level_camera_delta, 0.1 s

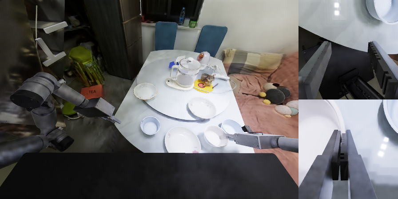R 408 530 201, -28 84 47, 96 26 10, 2. L -171 471 246, 47 88 1, 86 -45 -23, 36. Base. Head 0 50. Camera 622, 0 77 64, 100 0 0

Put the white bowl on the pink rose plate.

R471499506501491504498 L500500500500500500501 B500500500 E500500
